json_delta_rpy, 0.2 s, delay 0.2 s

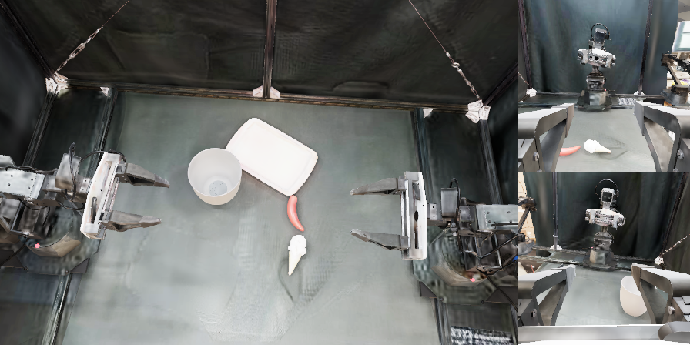R -3 -173 299, -2 100 3, 99 1 12, 61. L -9 173 301, -5 -100 6, -100 5 5, 61. Camera -254 -3 980, 42 1 -91, 7 -100 2

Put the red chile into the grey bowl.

{"left": {"position": {"x": 6.1, "y": -16.6, "z": -10.7}, "rotation": {"roll": 7.0, "pitch": -6.6, "yaw": 0.3}}}
